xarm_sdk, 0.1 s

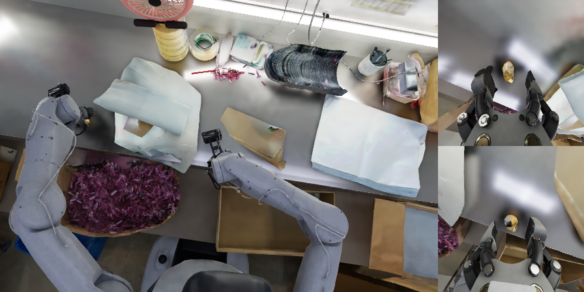R 458 22 20, 24 12 -96, 44 -90 0, 63. L 530 573 25, 21 15 -97, 61 -79 1, 63. Camera 300 59 1071, 19 -3 -98, 16 -98 6
right.set_servo_cartesian([458.4, 22.2, 19.5, -180.0, -15.5, 26.4])
right.set_gripper_position(444)
left.set_servo_cartesian([530.2, 573.1, 24.5, 179.3, -15.0, 37.8])
left.set_gripper_position(443)

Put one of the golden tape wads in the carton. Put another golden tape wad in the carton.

right.set_servo_cartesian([457.5, 22.3, 13.5, -180.0, -15.4, 26.5])
right.set_gripper_position(442)
left.set_servo_cartesian([529.7, 577.2, 21.8, 180.1, -15.4, 37.5])
left.set_gripper_position(442)
